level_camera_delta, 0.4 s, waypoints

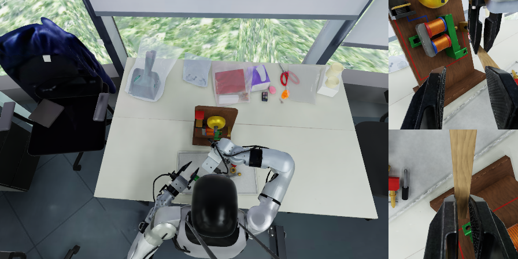R 81 896 298, -11 97 20, -80 -20 56, 11. L -8 876 236, 65 -5 76, 74 24 -63, 33. Camera 1038, -1 91 41, 100 1 0

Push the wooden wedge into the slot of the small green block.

R501500502501500500489 L535537489503489490499
